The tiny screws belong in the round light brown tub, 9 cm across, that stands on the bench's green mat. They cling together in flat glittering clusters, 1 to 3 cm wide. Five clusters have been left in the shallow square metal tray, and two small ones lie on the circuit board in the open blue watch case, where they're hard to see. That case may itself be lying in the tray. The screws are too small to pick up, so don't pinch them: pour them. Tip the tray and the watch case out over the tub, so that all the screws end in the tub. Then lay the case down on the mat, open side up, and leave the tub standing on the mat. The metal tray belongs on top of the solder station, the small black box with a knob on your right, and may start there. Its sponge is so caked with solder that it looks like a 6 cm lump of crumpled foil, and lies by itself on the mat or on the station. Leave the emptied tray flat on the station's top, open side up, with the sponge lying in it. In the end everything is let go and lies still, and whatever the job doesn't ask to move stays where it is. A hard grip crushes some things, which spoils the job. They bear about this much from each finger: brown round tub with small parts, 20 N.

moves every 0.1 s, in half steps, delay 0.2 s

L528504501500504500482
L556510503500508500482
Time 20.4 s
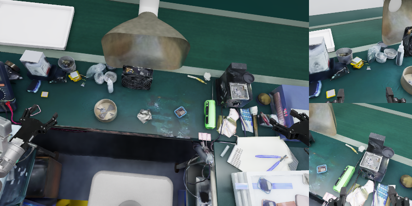C568 R610642301472557577594498535071e604649190 L425682316534529590594500465070e399644180

L574512503498512499488
L577510502500512500500
L577510502500512500500
L554506501498508499500
L553506503500508500500
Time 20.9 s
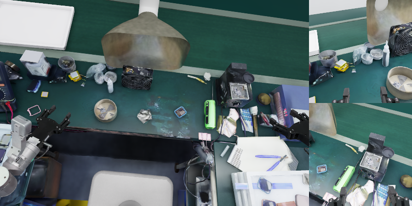C568 R610642301472557577594498535070e604649190 L439685316540529587591501458052e398647183

L566510503499510502500
L577512502497512500500
L554504504500508500500
L553504503501508498500
L564510502500510500500
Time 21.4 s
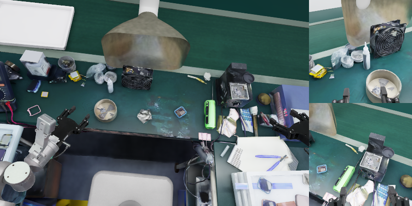C568 R610642301472557577594498535070e604649190 L454687317546531583587500451052e399652188

L574514503498512499500
L553506503500508500500
L553508503500508500500
L564510502498510499500
L574512503498510499500
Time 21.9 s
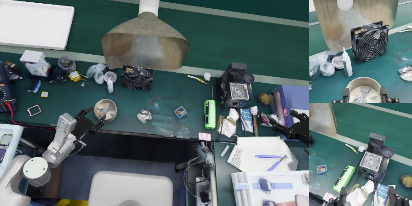C568 R610642301472557577594498535070e604649190 L468689317553531579583501444052e401657194

L551508504500506500500
L553508503500508500500
L564512502499510502500
L575512501498512499500
L553506503498508499500
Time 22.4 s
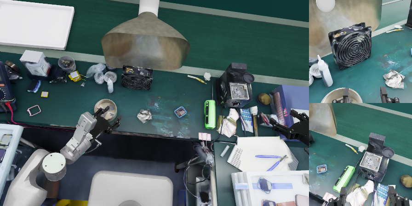C568 R610642301472557577594498535070e604649190 L483692318559532575578501438052e405663200

L553508503498508499500
L566510503500510500500
L575512501500510500500
L553506503500506500500
L554508501497508500500
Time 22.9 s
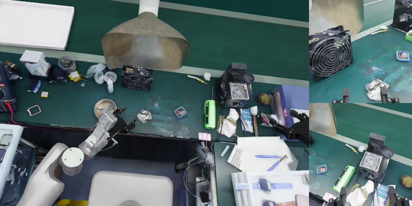C568 R610642301472557577594498535070e604649190 L499695318565532569573501432052e411668208

L564512502497510500500
L577510502500512500500
L554506501500508500500
L554506501498508499500
L564512502500510500500
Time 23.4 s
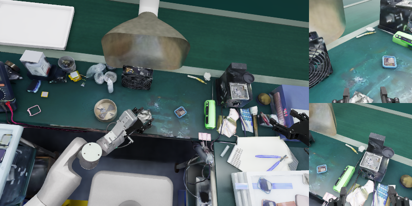C568 R610642301472557577594498535070e604649190 L514697319569533564568501426052e419672215

L572512501500510500500
L552506500500508500500
L545504499498508499500
L541508501499506502500
L538508501499506502500
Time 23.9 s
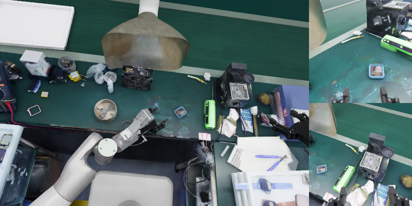C568 R610642301472557577594498535070e604649190 L528699319574533559562500422052e426675221

L531504500
L526504501500504500500
L523504498
L518502500
L518502500500504500500
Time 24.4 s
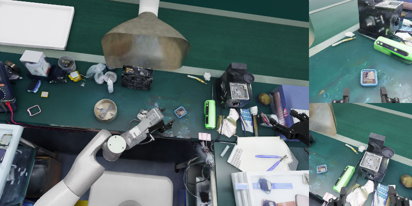C568 R610642301472557577594498535070e604649190 L535701320576534556559500419052e431676225

L518502500
L517502499
L513500498
L506500500e494498513
Le492498512
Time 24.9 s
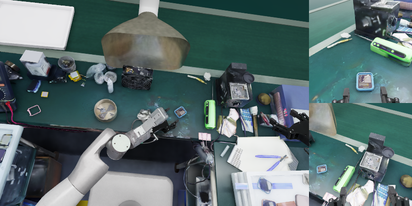C568 R610642301472557577594498535070e604649190 L539702320577534554558500418052e433676227

hold
hold
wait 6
L515512510500502500500
L528524519
L524516515
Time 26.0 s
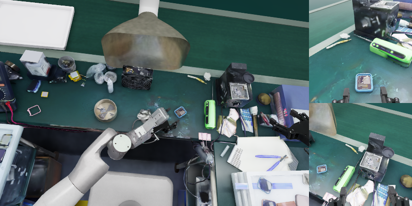C568 R610642301472557577594498535070e604649190 L540702320577534554557500418052e433676229

L521514513
L521518513498502499500
L522518511e511496528
L518512510e505496528
L513510509
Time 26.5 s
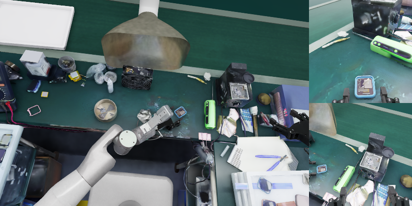C568 R610642301472557577594498535070e604649190 L545707324578534553556500417052e437675234

L508508506
L510506503
L510506503
L510510503e501496517
L512510505e500494521
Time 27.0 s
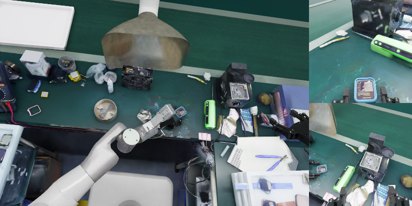C568 R610642301472557577594498535070e604649190 L547710326578534553556500417052e439675238

L506506502
L500504500502502501476
L498504499500502500476
L498504499499500502485
L498504499499500502492
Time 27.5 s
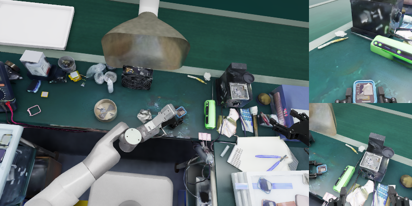C568 R610642301472557577594498535070e604649190 L549711326578533552556500417040e439674240

L500504500499500502492
L500504500500500500492
L498504499
L498504499
hold
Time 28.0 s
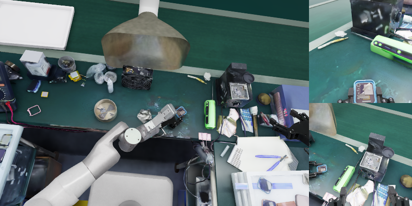C568 R610642301472557577594498535070e604649190 L549711327578533552556500417037e439674240

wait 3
L501492498
L501482498
L477462499499494502490
L452442501500488500490
L436444504501484498490
L432462500501484498490
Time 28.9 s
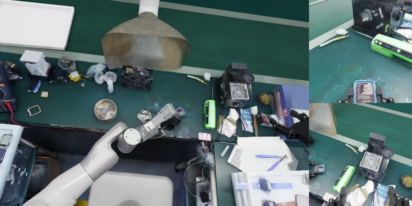C568 R610642301472557577594498535070e604649190 L546708325576537554558500418037e436674238

L430470498498484499490
L453476502500488500490
L453476502501488498490
L439478501501484498490
L426480500500482500490
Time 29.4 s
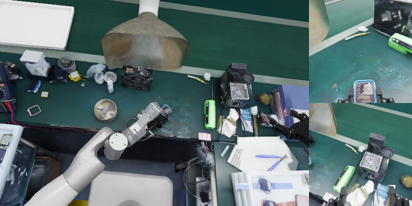C568 R610642301472557577594498535070e604649190 L530702325568538563568499427037e427675230

L453482500500488500490
L452480501500488500490
L438478502500486500490
L426478503500482500490
L452482501501488498490
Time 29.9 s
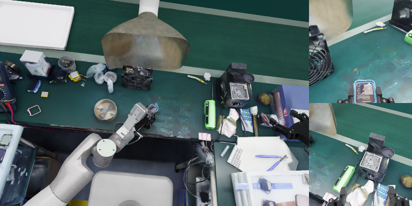C568 R610642301472557577594498535070e604649190 L515700324559540570577499436037e422674221

L453482500501488498490
L438480502500484500490
L426478500500482500490
L452482501501488498490
L452482501500488500490
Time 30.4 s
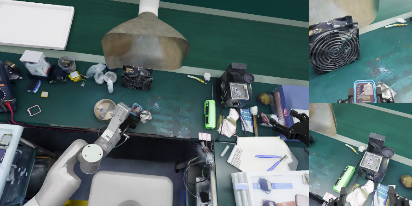C568 R610642301472557577594498535070e604649190 L500699324548542577585499447037e416671213

L438478502500484500490
L431478501502484501490
L452484501502490501490
L459484502500490500490
L462482502501490498490
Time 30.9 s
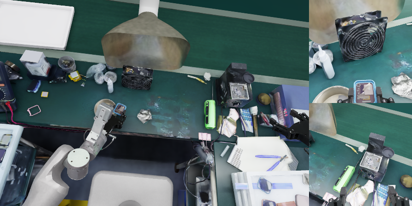C568 R610642301472557577594498535070e604649190 L485697323538545581591499458037e413669206

L465482501503490500490
L472484502503492500490
L478484505
L480484504501496498490
L485482505
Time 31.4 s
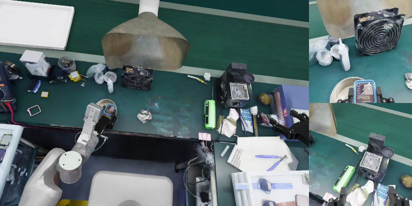C568 R610642301472557577594498535070e604649190 L476696322532546583593500464037e411667202

L486484504503496500490
L486486504503494500490
L486486504
L492484506
L498486506
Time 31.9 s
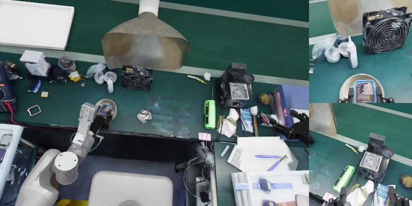C568 R610642301472557577594498535070e604649190 L472696322529547584595500468037e410666200

L502486504
L502486504
L502486504
L502486504
L502490504
L500494503
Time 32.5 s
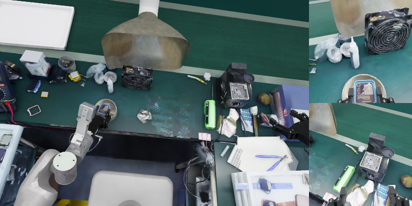C568 R610642301472557577594498535070e604649190 L471695322528546584595500468037e410666200

L500496503
hold
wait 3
L500498500506510518490
L500500500513520537490
L503502497521534562490
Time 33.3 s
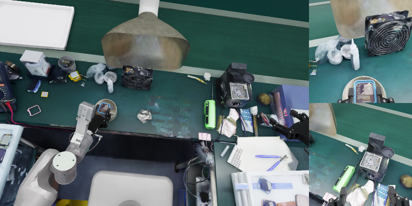C568 R610642301472557577594498535070e604649190 L471694323528545585594502467037e409665202

L504504495525542579490
L504502498525546585490
L504502498527548586490
L503500500528548587490
L501502498528548587490
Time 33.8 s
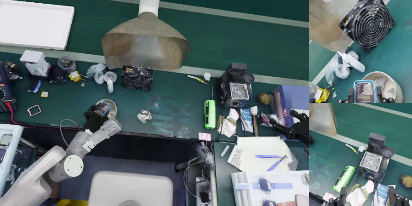C568 R610642301472557577594498535070e604649190 L471694323528545585558563448037e393656217

L502498501528548584490
L499500502528546584490
L499500502528542581490
L499502502525540576490
L497500503524538570490e495476530
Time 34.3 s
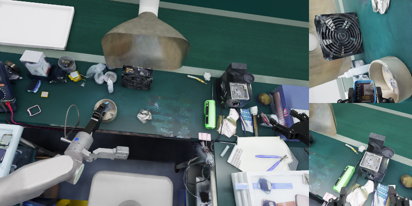C568 R610642301472557577594498535070e604649190 L472694322529545584472588462037e383643237

L496500505524536568490e497484519
L497506500519532564490
L497504500519530561490
L497502500519530555490
L497502500517528551490
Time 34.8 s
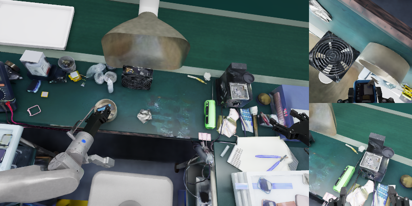C568 R610642301472557577594498535070e604649190 L472694322528545585417555498037e382637245

L496502502514524546490
L499502502513522540490
L499500502511516533490
L497504500509512526490
L503502500505508512490e500504494
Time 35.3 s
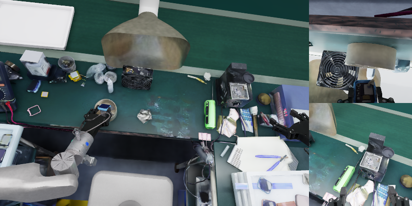C568 R610642301472557577594498535070e604649190 L471694323528545584404514525037e382634248

L501504498
hold
hold
hold
hold
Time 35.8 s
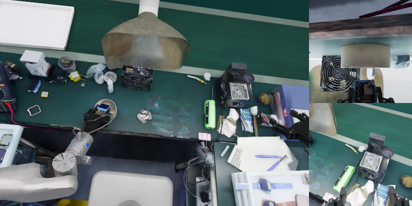C568 R610642301472557577594498535070e604649190 L471694323528545585404505529037e382635248

L501502498510500498490
L501504496521500494490
L499518489528500492490
L498522487531500492490
L496526486531500492490
L498524487533500492490
L499520492517500496490
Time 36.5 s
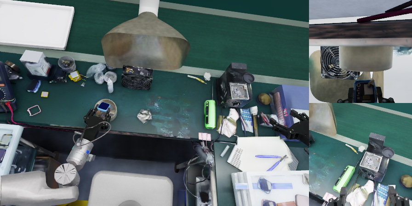C568 R610642301472557577594498535070e604649190 L471693323531520593405504531037e384640246

L500518494
hold
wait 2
L501500498498500506490
L502498501494498513490
L500492503486498522490
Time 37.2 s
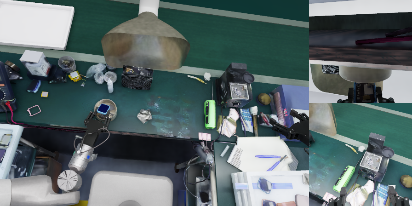C568 R610642301472557577594498535070e604649190 L471696321531510595405502531037e387645245

L500488506484500528490
L502482507485500530490
L501482508485498530490
L503480508487500528490
L502480510487500528490
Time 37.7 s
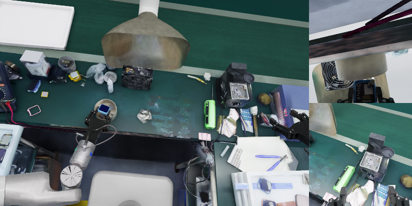C568 R610642301472557577594498535070e604649190 L471696322525530592406484531037e385641248

L501484508502518557490
L506484505518538584490
L503496500522542595490
L503496500522544595490
L504496501518540584490
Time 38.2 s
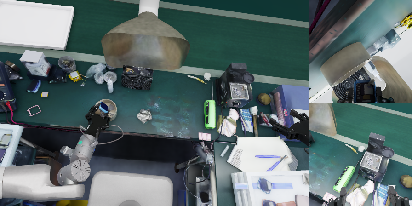C568 R610642301472557577594498535070e604649190 L471694323519541589435437542037e386637254

L503496503517534572490
L507494501510520537490
L506490505505506510490
L502496501
hold
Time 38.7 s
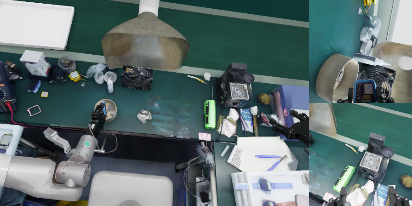C568 R610642301472557577594498535070e604649190 L471694323519541589492410543037e390630265

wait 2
L500498500494490476490
L500500500489478451490
L494500500484464426490
L494502500480458409490e486518467
L492502501478456405490e486518467
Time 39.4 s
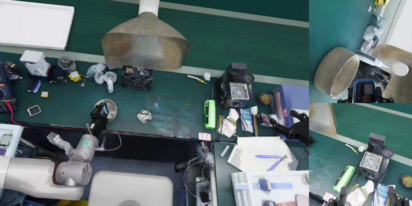C568 R610642301472557577594498535070e604649190 L472693323520540589465418545037e389631262

L492502501478456408490
L492502501478454408490
L492502501480454407490
L493502502480456407490e495532456
L493504502480456407490e496532452
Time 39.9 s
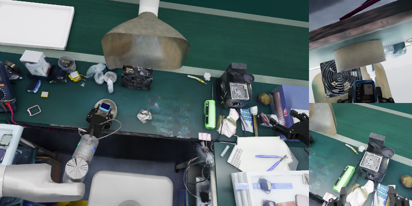C568 R610642301472557577594498535070e604649190 L472693323520541589404489527037e386637254

L490504499478454408490
L496504499478456405490
L498500499481456405490
L497498500480456407490
L497500500480456407490e515552418
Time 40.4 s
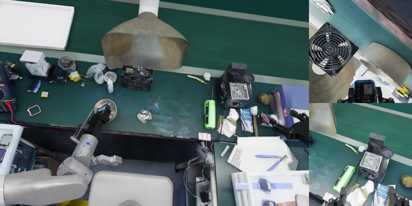C568 R610642301472557577594498535070e604649190 L472694323520541589431571483037e387644244

L494496500480452404490e528566390
L490504497477452404490
L491504498478454405490
L488502498479456411490
L488502498480458415490
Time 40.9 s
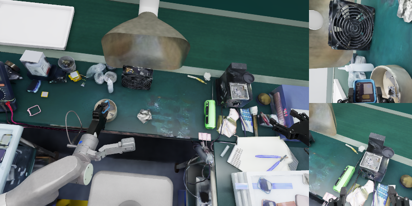C568 R610642301472557577594498535070e604649190 L473693323521541589521587455037e393657223

L490502499485464432490
L490504499487470447490
L477498502493480465490
L461492503497488479490
L441496508500488479490
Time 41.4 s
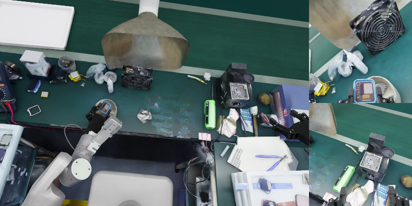C568 R610642301472557577594498535070e604649190 L471693323520540589579547461037e409665203

L428506510499484473490
L444514507499488483490
L447522507499488483490
L439528506498486475490
L446526504497488485490
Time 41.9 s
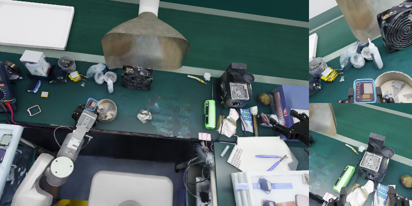C568 R610642301472557577594498535070e604649190 L459693325519537591591529469037e410663195

L451532505497488485490
L452536507498488477490
L454536505499488483490
L469534502498490487490
L482534500498492487490
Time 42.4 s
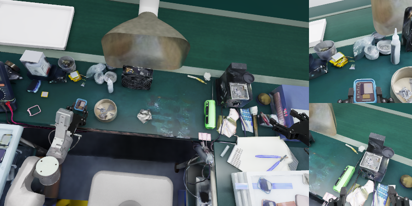C568 R610642301472557577594498535070e604649190 L447700327516534592597511479037e412663192

L486530501499492489490
L487524502499494492490
L490520502500496494490
L493512502
L496510502
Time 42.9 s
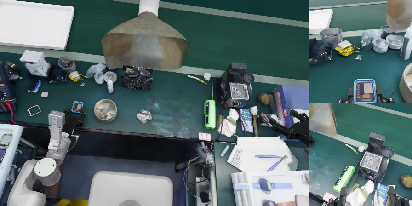C568 R610642301472557577594498535070e604649190 L443707327514534593599501485037e416664191

L497512500
L497516500
L500518500
L502512501
L503506500500500500514
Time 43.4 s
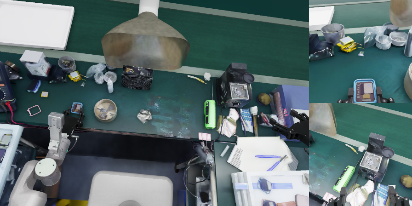C568 R610642301472557577594498535070e604649190 L442710327513534593599500486037e416665192

L501502498500500500514
L501502498498500499511
hold
hold
hold
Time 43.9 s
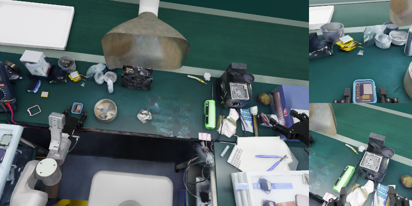C568 R610642301472557577594498535070e604649190 L443711327514533593599500486049e417665192

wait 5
R501508508500502500460 L498500499
R501518517502506501460 L498498496
R502522520503506503460 L498494496
R499518517502506501477e499496489 L498494496
R500516518503506500488e503492487 L498490496
